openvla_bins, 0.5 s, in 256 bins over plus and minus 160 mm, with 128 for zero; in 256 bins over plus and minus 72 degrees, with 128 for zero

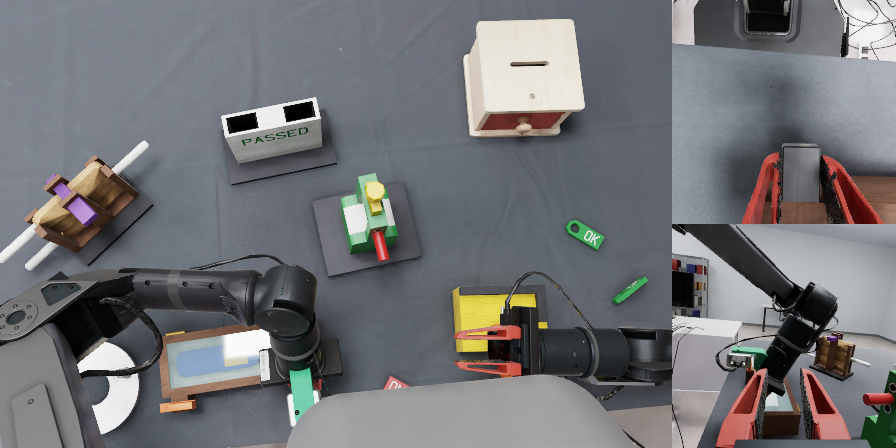R 158 150 695, -99 -3 -13, 2 -99 11, 27. L -41 229 842, 6 63 78, -99 14 -4, 20. Camera 921, 0 -22 -98

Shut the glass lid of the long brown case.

128 128 128 128 128 128 70 129 129 128 126 128 128 106
